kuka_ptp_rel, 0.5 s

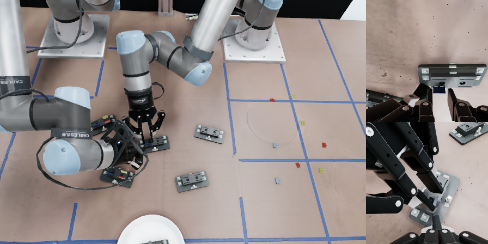R joints 94 -54 93 -105 -60 -133, 529 -69 20, -41 48 -78, 76 65 0, 0. L joints -129 -123 -110 -14 116 134, 500 -49 44, 54 13 -83, -21 98 1, 22. Camera 871 14 798, -50 6 -86, 2 100 6

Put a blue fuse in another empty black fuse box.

R: GRIP(0.4)
L: PTP_REL {A1 2.44, A2 0.74, A3 3.08, A4 -8.49, A5 -5.84, A6 0.43}
L: GRIP(6.9)
